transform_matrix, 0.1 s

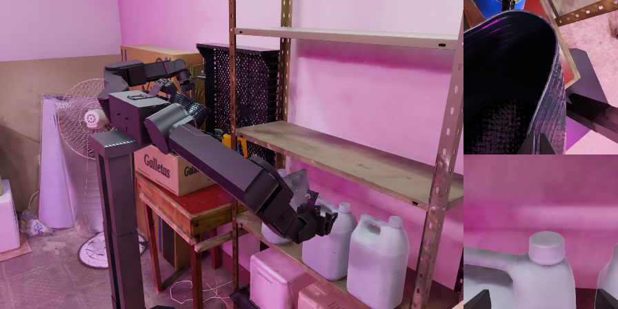R 401 -477 243, 99 12 0, 12 -99 0, 61. L 443 423 449, 9 -48 -87, -46 -80 39, 3. Camera -502 -1208 848, 55 76 -34, 81 -59 0
right matrix: 0.003 0.123 0.992 0.401 -0.005 -0.992 0.123 -0.477 1.000 -0.005 -0.003 0.243; gripper: 0.061
left matrix: 0.885 -0.457 0.090 0.443 -0.364 -0.798 -0.480 0.423 0.291 0.392 -0.873 0.449; gripper: 0.003

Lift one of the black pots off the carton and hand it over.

right matrix: 0.003 0.123 0.992 0.402 -0.004 -0.992 0.123 -0.477 1.000 -0.004 -0.003 0.243; gripper: 0.065
left matrix: 0.880 -0.461 0.109 0.442 -0.359 -0.799 -0.482 0.424 0.309 0.386 -0.869 0.459; gripper: 0.000
